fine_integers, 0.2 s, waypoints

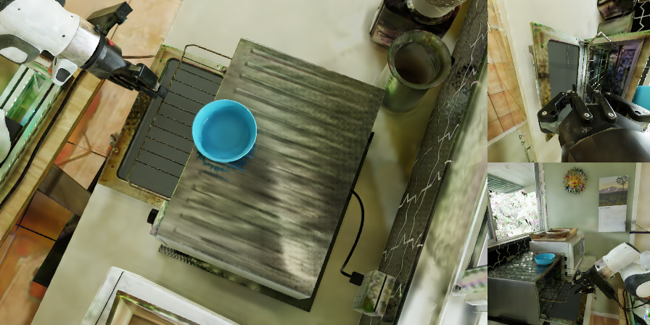R 379 256 150, 74 10 -67, 66 9 75, 32. Camera 755 -52 1372, -12 21 -97, 88 48 0
37946,25571,15031,16226,18498,8310,3188

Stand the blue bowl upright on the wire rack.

37912,25489,14937,16236,18448,8271,3193
